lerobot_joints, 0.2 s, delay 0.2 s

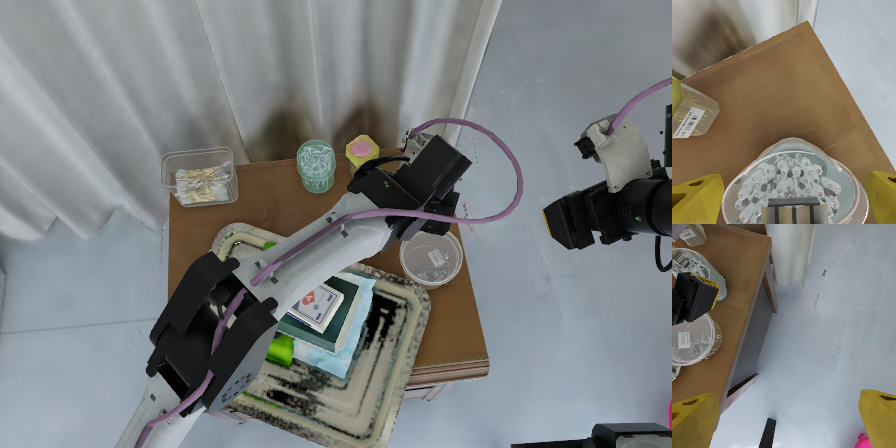R joints -3 72 70 -58 -12 -20, 302 -291 220, 49 18 -85, 34 -94 0, 79. L joints -50 135 112 -36 -16 -24, 403 -102 68, 53 -20 -83, -37 -93 -1, 81. Camera 16 26 847, 41 -1 -91, -7 -100 -2
{"right_j1.pos": -2.8, "right_j2.pos": 72.1, "right_j3.pos": 70.0, "right_j4.pos": -58.5, "right_j5.pos": -12.1, "right_j6.pos": -20.0, "right_grip.pos": 84, "left_j1.pos": -50.1, "left_j2.pos": 135.3, "left_j3.pos": 112.0, "left_j4.pos": -36.2, "left_j5.pos": -15.8, "left_j6.pos": -23.6, "left_grip.pos": 86}

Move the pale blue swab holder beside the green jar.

{"right_j1.pos": -2.8, "right_j2.pos": 72.1, "right_j3.pos": 70.0, "right_j4.pos": -58.5, "right_j5.pos": -12.1, "right_j6.pos": -20.0, "right_grip.pos": 85, "left_j1.pos": -49.7, "left_j2.pos": 135.1, "left_j3.pos": 111.7, "left_j4.pos": -34.9, "left_j5.pos": -14.8, "left_j6.pos": -22.7, "left_grip.pos": 69}
